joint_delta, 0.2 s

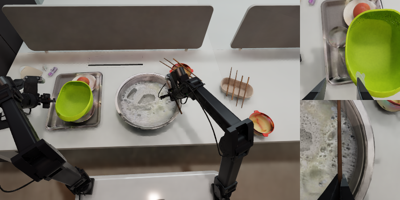R joints 28 109 97 -50 4 9, 421 -90 148, 42 15 -90, 33 -94 0, 5. L joints 42 88 88 -62 23 37, 316 499 227, 57 0 -82, 1 -100 0, 43. Camera -97 24 915, 54 1 -84, 4 -100 2

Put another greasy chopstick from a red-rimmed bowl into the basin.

R531553572482492483495 L500500500500500500501
